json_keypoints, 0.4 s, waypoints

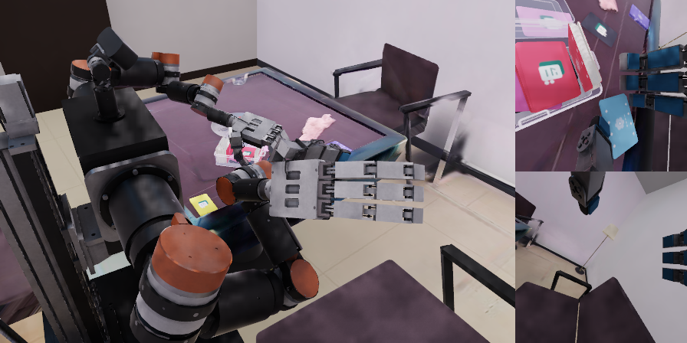R 369 -449 351, 93 1 -36, 0 100 2, 140, tips -102 -34 150, -163 -199 128, -134 -218 126, -105 -236 123. L 434 54 39, 14 8 -99, 87 -48 9, 33, tips -100 61 138, -107 128 140, -64 116 125, -35 126 115. Camera -92 -880 768, 40 72 -57, 88 -48 0
{"right": {"points": [256.7, -450.3, 393.5, 368.9, -529.6, 349.4, 368.6, -369.3, 352.0], "thumb": [-101.6, -33.8, 149.6], "index": [-162.7, -199.0, 128.0], "middle": [-133.7, -217.5, 125.7], "ring": [-104.7, -235.9, 123.3]}, "left": {"points": [417.2, 44.9, 157.6, 457.3, 41.6, 41.5, 411.3, 66.9, 36.9], "thumb": [-99.8, 61.3, 138.3], "index": [-107.3, 128.3, 140.4], "middle": [-64.2, 116.3, 124.5], "ring": [-35.4, 125.8, 114.7]}}

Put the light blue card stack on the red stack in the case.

{"right": {"index": [-162.9, -199.1, 127.9], "middle": [-133.8, -217.7, 125.6], "ring": [-105.3, -236.7, 122.7]}, "left": {"points": [414.1, 53.7, 204.8, 451.4, 53.0, 88.8, 414.1, 72.5, 84.4], "thumb": [-99.4, 62.6, 137.6], "index": [-107.2, 128.2, 140.4], "middle": [-59.2, 107.3, 116.8], "ring": [-31.3, 117.7, 106.0]}}
